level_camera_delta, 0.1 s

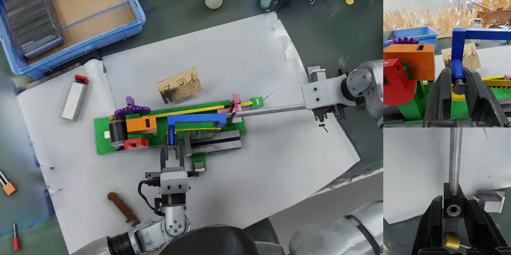R 285 744 186, -17 98 -3, -14 0 99, 20. L -41 718 102, -5 2 100, 100 7 5, 14. Camera 824, 0 98 18, 100 0 0

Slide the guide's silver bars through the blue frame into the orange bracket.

R500500500500500500480 L498503503502492502486
